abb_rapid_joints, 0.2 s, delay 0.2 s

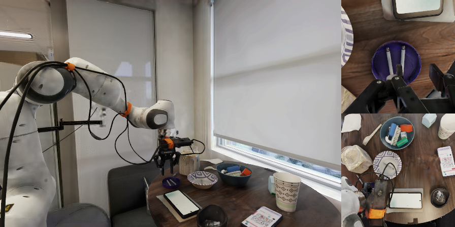R joints -3 -6 21 -126 1 121 -68, 491 158 74, 1 1 -100, -100 8 -1, 44. Camera 163 -556 411, 44 90 -7, 90 -44 -2
MoveAbsJ [-3.3,-5.9,20.9,-125.6,1.1,120.6,-67.6], vmax, fine, tool0;
g_MoveTo 43.6;

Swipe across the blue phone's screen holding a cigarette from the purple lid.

MoveAbsJ [-3.0,-0.6,21.4,-123.0,-1.1,121.8,-62.8], vmax, fine, tool0;
g_MoveTo 14.8;
